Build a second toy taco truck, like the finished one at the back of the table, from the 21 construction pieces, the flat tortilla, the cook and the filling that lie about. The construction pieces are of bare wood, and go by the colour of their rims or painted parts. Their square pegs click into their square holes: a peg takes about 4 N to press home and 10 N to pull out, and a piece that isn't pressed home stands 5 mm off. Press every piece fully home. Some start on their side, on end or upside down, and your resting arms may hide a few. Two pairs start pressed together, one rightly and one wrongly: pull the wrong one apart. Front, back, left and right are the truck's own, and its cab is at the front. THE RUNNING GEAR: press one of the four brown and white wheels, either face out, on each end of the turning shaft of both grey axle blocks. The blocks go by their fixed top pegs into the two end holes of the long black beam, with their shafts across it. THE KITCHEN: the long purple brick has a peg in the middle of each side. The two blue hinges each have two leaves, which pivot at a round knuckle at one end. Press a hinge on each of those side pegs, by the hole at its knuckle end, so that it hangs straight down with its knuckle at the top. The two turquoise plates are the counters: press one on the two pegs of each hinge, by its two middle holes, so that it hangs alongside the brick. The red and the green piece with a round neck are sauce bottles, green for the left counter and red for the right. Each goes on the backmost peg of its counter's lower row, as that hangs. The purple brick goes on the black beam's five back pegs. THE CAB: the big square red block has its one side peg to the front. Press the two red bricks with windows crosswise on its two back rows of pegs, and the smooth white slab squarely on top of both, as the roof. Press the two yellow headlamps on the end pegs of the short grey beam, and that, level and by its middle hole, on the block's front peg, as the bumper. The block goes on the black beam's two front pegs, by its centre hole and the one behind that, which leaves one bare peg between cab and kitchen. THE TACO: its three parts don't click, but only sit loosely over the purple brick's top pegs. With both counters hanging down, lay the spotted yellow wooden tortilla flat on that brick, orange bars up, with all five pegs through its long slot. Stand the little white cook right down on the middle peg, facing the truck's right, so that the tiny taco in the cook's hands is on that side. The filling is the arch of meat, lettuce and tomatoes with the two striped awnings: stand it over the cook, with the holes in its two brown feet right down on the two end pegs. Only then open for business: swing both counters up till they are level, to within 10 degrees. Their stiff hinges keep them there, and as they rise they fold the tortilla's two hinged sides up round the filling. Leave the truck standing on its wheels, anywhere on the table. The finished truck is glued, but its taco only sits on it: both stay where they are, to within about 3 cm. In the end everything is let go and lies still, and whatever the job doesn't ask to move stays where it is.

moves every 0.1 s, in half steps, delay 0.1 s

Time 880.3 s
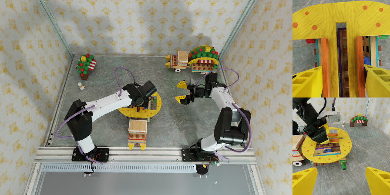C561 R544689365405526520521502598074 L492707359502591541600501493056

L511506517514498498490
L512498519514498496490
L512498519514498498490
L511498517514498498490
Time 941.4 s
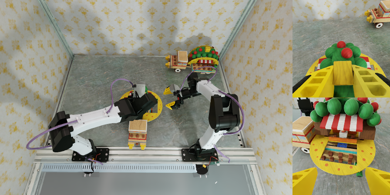C561 R529702360408538491490500600074 L494685359507553585600498493024

L503508501497502503490
L504514500
L507520501496502506490
L507526501495502509490
L507526501495502509490
L507526501495502509490
L507524501495502509490
L507528501495502509490
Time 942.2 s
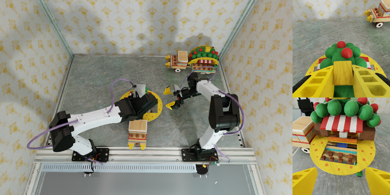C561 R529702360408538491490500600074 L494685359506553585600498493024

L510534502493502509490
L507528501495502509490
L504520500496502506490
L504518500496502506490
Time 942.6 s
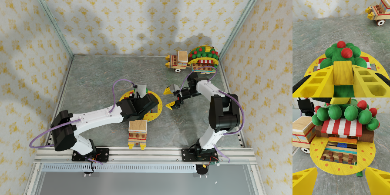C561 R529702360408538491490500600074 L495687360505554584600500493024

L504518500496502506490
L504518500496502506490
L504518500496502506490
L504518500496502506490
L504512500
L501512497
L501510497
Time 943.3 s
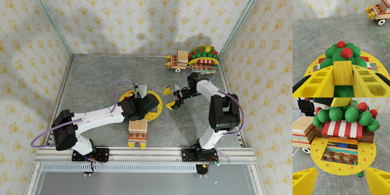C561 R529702360408538491490500600074 L495688360505554584600502493024

L501510497
L501510497
L501510497
L501510497
L501510497
L501510497
L500510496
L498508496
L498508496
L498508496
L498508496
L498508496
L498508496
L498508496
L499508498
L499506498
L501506497
L501506497
L499506498
L499506498
L499506498
L499506498
L499506498
L499506498
L499506498497500499514
L499506498497500499511
L499506498497500499510
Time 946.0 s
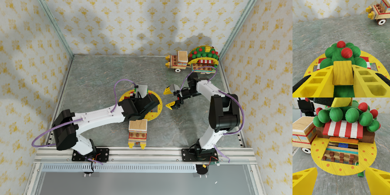C561 R529702360408538491490500600074 L495688360505554584600502494030

hold
hold
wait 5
R511524515498504501500 L499492483
R521548530497510503500 L499482468
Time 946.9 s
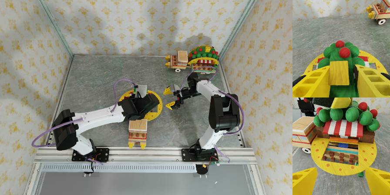C561 R529702360408538491490500600074 L495688360505554584600501494035

R524558536498512505500 L497478462
R528578545496516506500 L496470454
R528582551499518507500 L493460448505500502500
R524574551499516507500 L494454455507500501500
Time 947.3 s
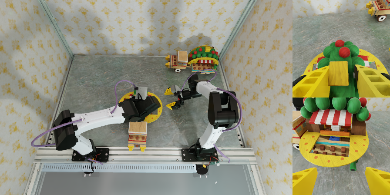C561 R532709363407536495495501600074 L495688356504557582600502494035

R511576552499518507473 L493444473508510508500
R499580555499520507473 L492434492505520513500
R495568545499518507486 L493430503507520512500
R482550540502512504500 L493418509509530516500
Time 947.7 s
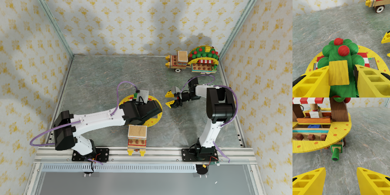C561 R533720368406534502503503600047 L496688350505562578599507488035

R472530531503508503500 L488408518510534519500
R474520522503504503500 L479400528513538525511
R485520515 L469394539514540529511
R497518514 L456396551515540531506
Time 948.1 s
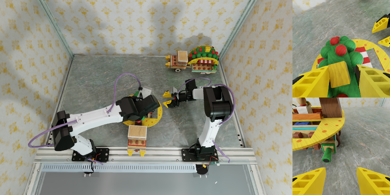C561 R529723371405532505506502600047 L496687351510571570594517470042

R502520510 L451400558515540531500
R502522506 L446414558514540533500
R502522504 L445422554512542534500
R502518504 L445434549510544533500
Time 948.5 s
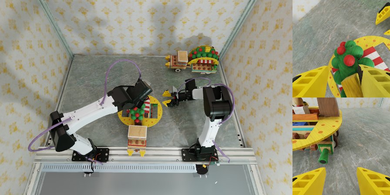C561 R529724372405531506507502600047 L490683358512577562583527451045

R503512501 L449444548507544532500
R503506501 L452454546506546530500
R503504501 L456464545506550530500
L456470545505552528500
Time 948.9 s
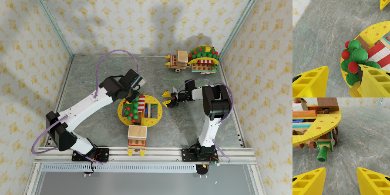C561 R529725373405531506507503600047 L481683363513585552569530434045

L456472545505554526500
L458470544504556520500
L457474542505558517500
L463492535503560512500
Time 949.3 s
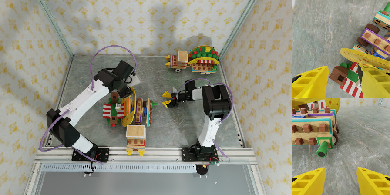C561 R529725373405531506507503600047 L474686368515591539550527418045

L469508530499560509500
L475522528495556504500
L477534527493554499500
L476540525492552491500
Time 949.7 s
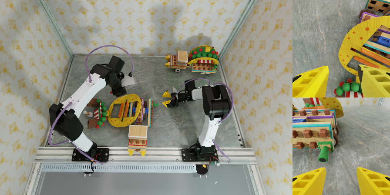C561 R529725373405531506507503600047 L469693371523595522530514406045

L473544522491550484500
L469546520492546477500
L469550513493544473500
L468546511495540467500
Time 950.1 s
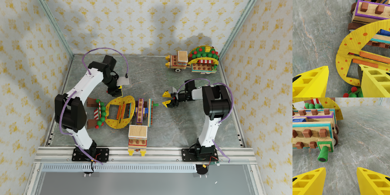C561 R529726373405532506507503600047 L464704374537593503515497401045

L467542510500538463500
L471536508504534459500
L474532506507530456500
L487528505510524452500
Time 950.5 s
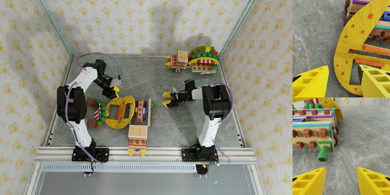C561 R529726373405532506507503600047 L459714375556582490504485401045

L495528504514522451500
L502526504516516450500
L504522509520512450500
L505520513525508452500
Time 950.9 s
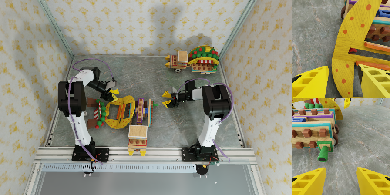C561 R529726373405532506507503600047 L457721375576564484497480402045

L505516517531504454500
L504508516532504467500
L506504515530504474500
L509502511532506482500
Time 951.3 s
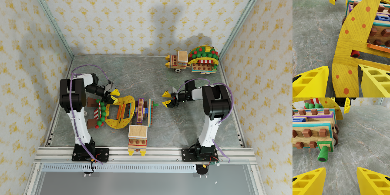C561 R529726373405532506507503600047 L459724376589544487495482402045

L509510505528506484500
L507516501527506486500
L508520499525506487500
L506518498523506492500
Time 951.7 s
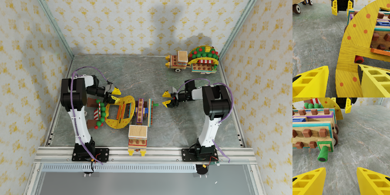C561 R529726373405532506507503600047 L461725376594533491495487401045

L502510499522506500500
L500502504523506503500
L498500505522506506500
L497502503522506506500
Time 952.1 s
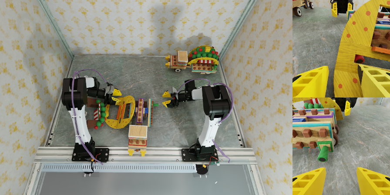C561 R529726373405532506507503600047 L462726376596528492495487401045

L498502501521508509500
L498502501518506507500
L497500499514506507500
L497498499509504507500
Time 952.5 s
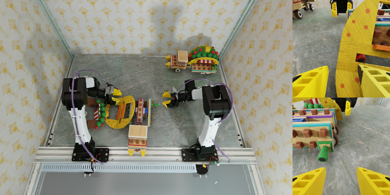C561 R529726373405532506507503600047 L462727376595529492494493400045

L497496499507504506500
L500494500504502505500
L500492500
L501490502
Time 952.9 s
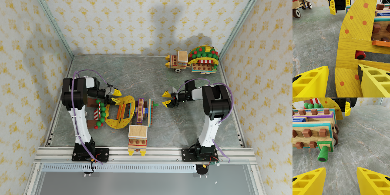C561 R529726373405532506507503600047 L461728376595531492492496400045

L500494500
hold
hold
hold
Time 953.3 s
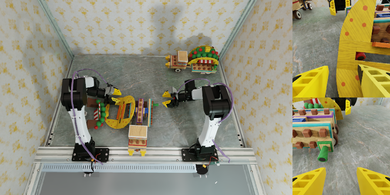C561 R529726373405532506507503600047 L461726376594532492492498400045

L500494500
L497484499
L496472500
L495458498
L493444499
L489432500
L487422501
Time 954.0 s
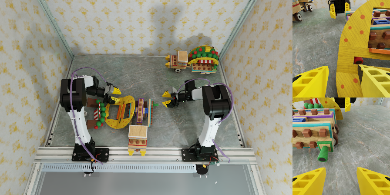C561 R529726373405532506507503600047 L461722376594532492492498400045

L485418500
L476424495494498507540
L467432490492496517540
L461440486490494524520
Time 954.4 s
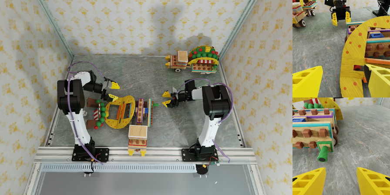C561 R529726373405532506507503600047 L459711377594534492492499400074

L457444486488492527500
L457450486486490528500
L454456485482488529500
L454460483482486529500
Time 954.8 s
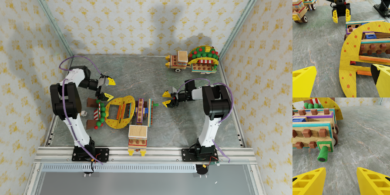C561 R529726373405532506507503600047 L454703375589546496496499400085

L452462483483484531500
L452464483485482530500
L452466483485480530500
L449472482485478530500
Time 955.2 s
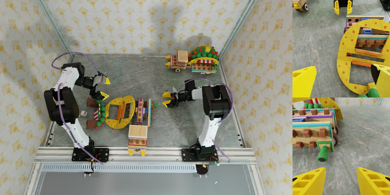C561 R529726373405532506507503600047 L447697373581558500503496400085

L447474483487476531500
L445478484487474531500
L445480484489474531500
L445486484489472531500
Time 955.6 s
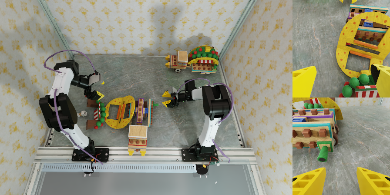C561 R529726373405532506507503600047 L441693371571570506514495401085

L443490483491470530500
L445494482492470527500
L450500484492472523500
L456506488493474520500
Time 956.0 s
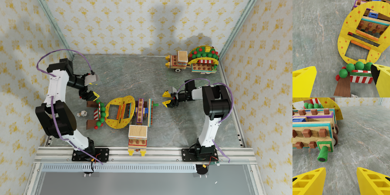C561 R529726373405532506507503600047 L434690368559579514527496404085

L468508496493482514500
L472508501497484512500
L473506503498486512500
L470504502501484513500
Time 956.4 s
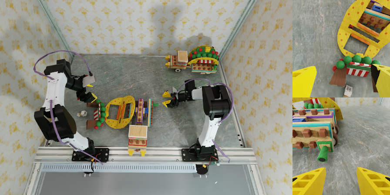C561 R529726373405532506507503600047 L430691365553584515535495406085

L468500502504484514500
L468502502504484514500
L472502505503486512500
L478504509501490508500
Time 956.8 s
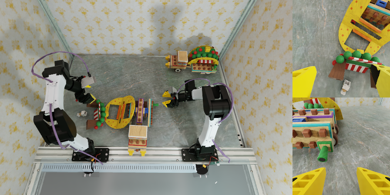C561 R529726373405532506507503600047 L428690364547586518540497409085

L481504512502492506500
L484504513502494504500
L486504513503496503500
L488504512
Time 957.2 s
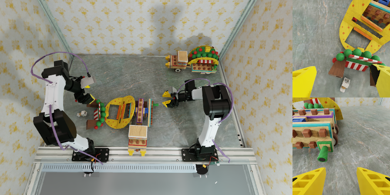C561 R529726373405532506507503600047 L427690364546587519542497409085

L489504511
L494504507
L496504506
L499504503
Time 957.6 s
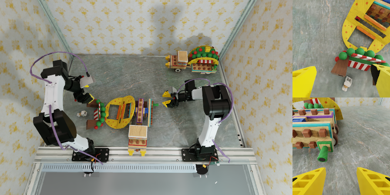C561 R529726373405532506507503600047 L425690365544587521543500410085

hold
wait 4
L506506493493484503500
L510508487488470507500
L514508481486458513500
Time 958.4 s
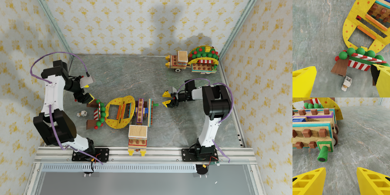C561 R529726373405532506507503600047 L425692364543588520547497412085

L518496481489454515500
L516490482491450519500
L513494484490446517500
L511500485488446518500
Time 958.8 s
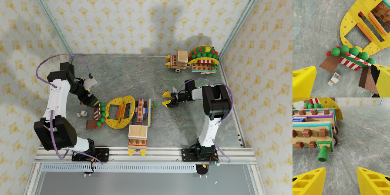C561 R529726373405532506507503600047 L428694360533593519565493424085

L510500483488444518500
L508500483491444519500
L507498482491444519500
L506498482491442521500
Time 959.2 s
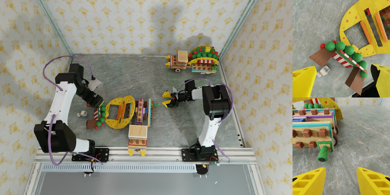C561 R529726373405532506507503600047 L431696357520597516582492443085

L506498482491442521500
L506500478489442520460
L502504475489442520460
L501508471484444520460
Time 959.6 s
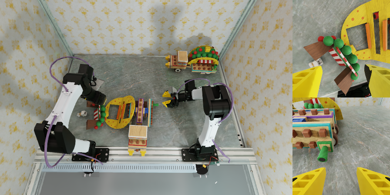C561 R529726373405532506507503600047 L435697356509599515594497466056

L501512467483444520478
L501516467479444522488
L499514468479444522500
L495514472482444523500
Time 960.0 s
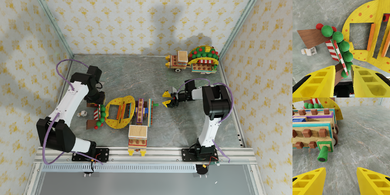C561 R529726373405532506507503600047 L437700353498600507600502491024

L492510477483446522500
L493500483488460518500
L491498489493476514500
L490496491498490512500
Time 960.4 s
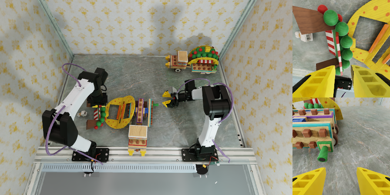C561 R529726373405532506507503600047 L437704350491600496598509515024

L492496491499496509500
L492502491499500509500
L492508491499502509500
L491508493499504509500
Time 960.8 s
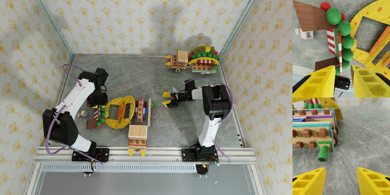C561 R529726373405532506507503600047 L437705350490599495598511519024

L493502499503504507500
L494496502504504505500
L496494502504504505500
L496494502502504506500
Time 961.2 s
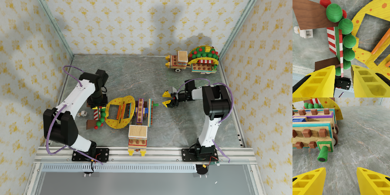C561 R529726373405532506507503600047 L437706349489599494598512519024

L496494502502504506500
L496494500502504506500
L498494501
L500494500
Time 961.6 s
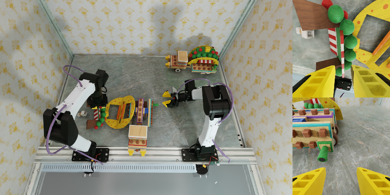C561 R529726373405532506507503600047 L436706349488599495597513518024

L500494500
L499494498
L500496500
L500496500
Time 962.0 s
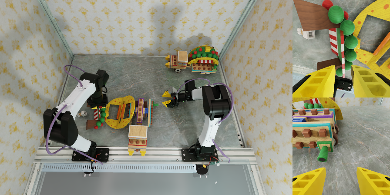C561 R529726373405532506507503600047 L436706349487599495597514518024

L500496500
L500496500
L500496500
L500496500
L500496500
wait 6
L498516494
L496528495498500496500
L496534495
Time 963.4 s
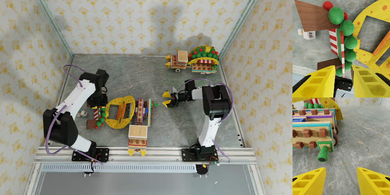C561 R529726373405532506507503600047 L436706349487599496598514517024

L497540499
L500538504
L499538507
L499536507
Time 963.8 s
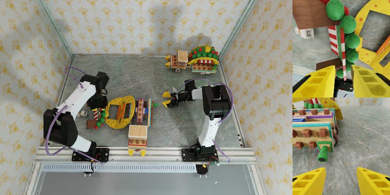C561 R529726373405532506507503600047 L435709348486599494598515515024

L499532509
L499532509
L499532509
L499530507
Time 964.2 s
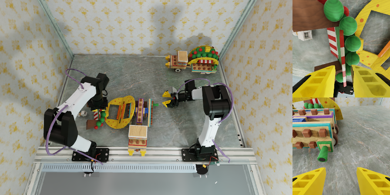C561 R529726373405532506507503600047 L435712348486599494598514515024

L500524506
L500520506
L500520504
L500518504
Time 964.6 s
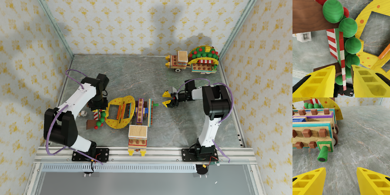C561 R529726373405532506507503600047 L435713348487599495598514515024

L499518503
L502514504
L503510503
L503506503
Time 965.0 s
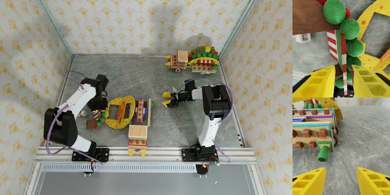C561 R529726373405532506507503600047 L434714348487599495598514516024

L503504501
hold
hold
hold
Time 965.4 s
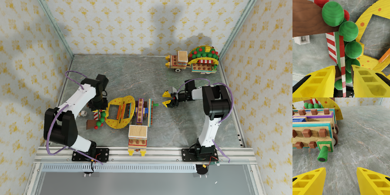C561 R529726373405532506507503600047 L435715349488599496598513517024

hold
hold
L499502498498502501476
L499502498498502501476
L499502498498500501492
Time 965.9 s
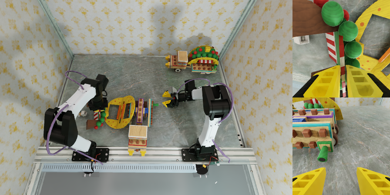C561 R529726373405532506507503600047 L435715349488599496598513517007

hold
L499502498498500501495
L501502497498500501495
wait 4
L499496498
L499488498
L501478497
L501466497
L504454498
